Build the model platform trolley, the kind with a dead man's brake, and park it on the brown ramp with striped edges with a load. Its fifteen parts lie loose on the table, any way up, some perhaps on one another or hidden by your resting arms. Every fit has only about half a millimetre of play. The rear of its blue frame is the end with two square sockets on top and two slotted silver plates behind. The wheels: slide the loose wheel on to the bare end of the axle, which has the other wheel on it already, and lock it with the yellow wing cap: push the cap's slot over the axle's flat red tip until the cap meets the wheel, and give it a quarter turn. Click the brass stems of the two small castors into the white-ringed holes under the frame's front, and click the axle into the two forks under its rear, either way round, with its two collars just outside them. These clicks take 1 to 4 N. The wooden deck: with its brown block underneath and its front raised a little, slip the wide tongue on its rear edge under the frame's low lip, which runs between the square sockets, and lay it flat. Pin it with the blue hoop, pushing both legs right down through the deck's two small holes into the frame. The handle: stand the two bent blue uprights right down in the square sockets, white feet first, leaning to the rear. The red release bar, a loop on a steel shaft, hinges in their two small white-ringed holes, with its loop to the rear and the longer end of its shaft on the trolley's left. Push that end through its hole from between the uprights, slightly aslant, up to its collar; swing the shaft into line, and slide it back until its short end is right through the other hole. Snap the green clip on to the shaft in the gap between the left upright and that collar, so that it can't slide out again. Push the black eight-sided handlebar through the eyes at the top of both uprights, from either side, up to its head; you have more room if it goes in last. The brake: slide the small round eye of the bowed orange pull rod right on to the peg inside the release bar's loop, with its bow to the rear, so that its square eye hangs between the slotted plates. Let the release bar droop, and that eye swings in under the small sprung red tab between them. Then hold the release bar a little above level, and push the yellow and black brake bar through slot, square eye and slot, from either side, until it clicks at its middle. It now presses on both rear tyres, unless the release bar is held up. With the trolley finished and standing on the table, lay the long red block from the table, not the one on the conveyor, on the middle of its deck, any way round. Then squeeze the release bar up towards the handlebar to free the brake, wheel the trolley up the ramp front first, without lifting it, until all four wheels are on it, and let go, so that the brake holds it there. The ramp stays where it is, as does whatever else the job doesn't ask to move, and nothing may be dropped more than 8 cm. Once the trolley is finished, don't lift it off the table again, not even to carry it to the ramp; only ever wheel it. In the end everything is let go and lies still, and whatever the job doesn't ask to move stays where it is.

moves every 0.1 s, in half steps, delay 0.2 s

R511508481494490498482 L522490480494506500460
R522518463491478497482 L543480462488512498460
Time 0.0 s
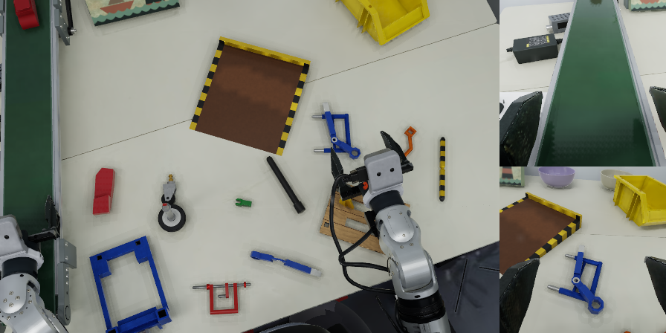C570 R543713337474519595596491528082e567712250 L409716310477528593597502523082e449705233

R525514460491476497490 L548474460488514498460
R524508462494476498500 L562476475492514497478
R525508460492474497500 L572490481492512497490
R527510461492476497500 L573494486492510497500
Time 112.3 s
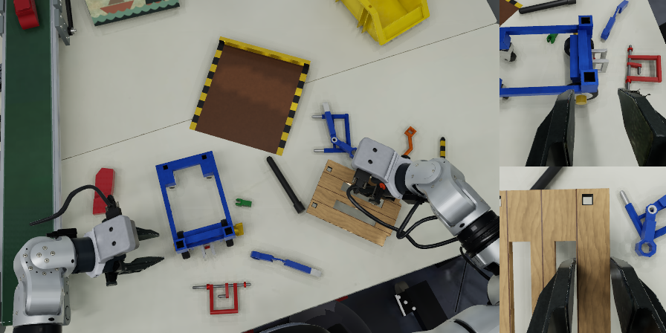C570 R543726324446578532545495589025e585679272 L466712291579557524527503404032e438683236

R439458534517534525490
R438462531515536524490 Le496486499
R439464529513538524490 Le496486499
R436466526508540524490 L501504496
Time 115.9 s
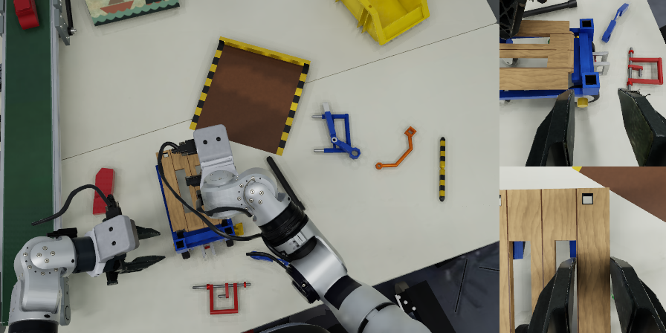C570 R484722325484583554597503524025e524693280 L466712291579556524527503404032e437678236

hold
hold
hold
hold
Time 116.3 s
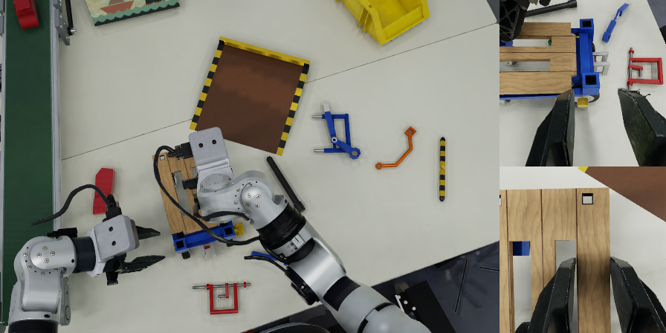C570 R483722324484582554597502526025e523693280 L466712291579556524527503404032e437678236

hold
R499502502 L511514504
R499506502 L521526507
R501508503 L527534508
R502506501 L522528504
R504506501 L518524502
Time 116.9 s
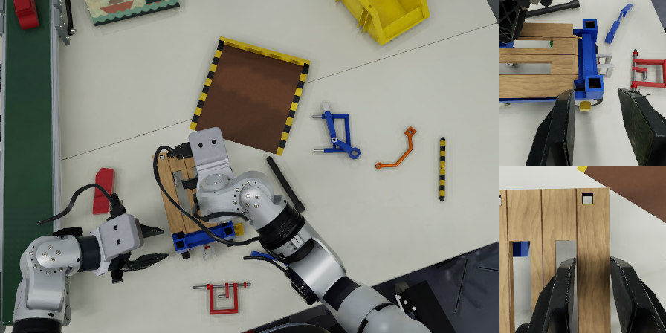C570 R483722324485582555597501525025e523693280 L468714292579555525528503404032e437679237

R504506501 L516522502
R504506501 L517520500
R504504501 L513516498
R504504499 L513516498
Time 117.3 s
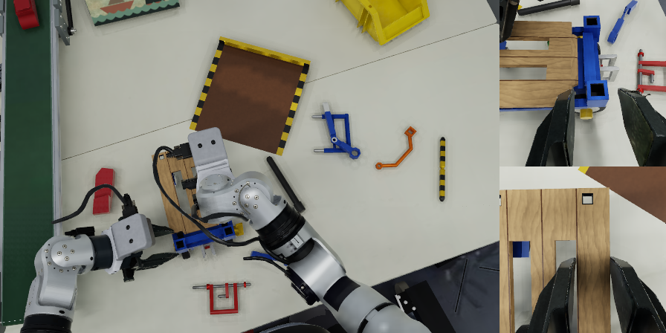C570 R483723324484582555597501526025e523693280 L471718293579556525528503404032e438681238

R503504499 L513518500
L515518501
L511514500
Re492502493 L505510498
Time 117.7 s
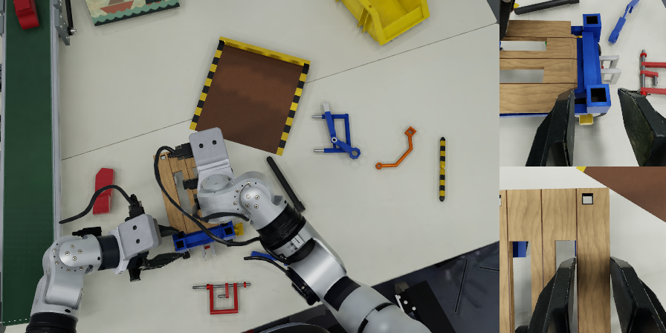C570 R483723324485582555597501525025e523693280 L473720294579555525528503404032e438682238

Re492502493 L503506497
L503506497499500502468
L503506497499500502468
L503506497499500502482
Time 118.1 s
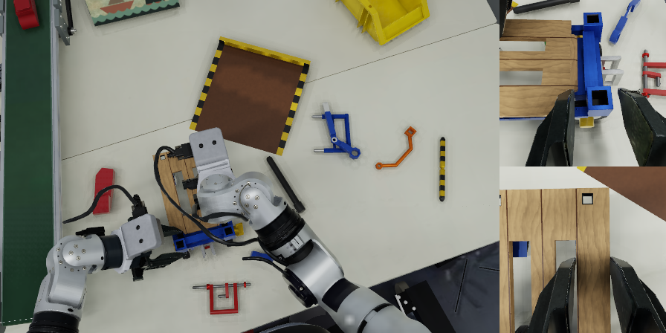C570 R483723324485582555597501525025e523693279 L473720294579556525528503404019e439682239

L503504497497502501483
L503504497497502501483
L501504498498500499483
hold
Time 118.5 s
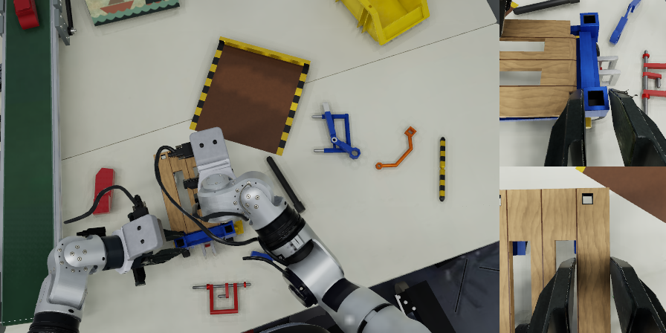C570 R483723324485582555597501525025e523693279 L474720294579556525528504404018e439682238

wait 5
R500502500497500501490
R502504501496498501490
R504506495
R506502489
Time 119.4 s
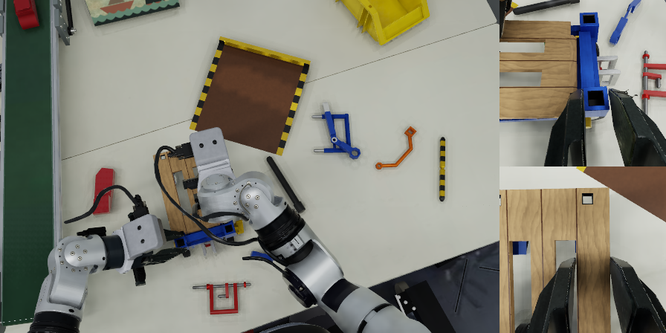C570 R483724324484583554597502525025e523693279 L474720294579556525528504404018e439682239

R505500485
R504500482
R502498488
R501500490
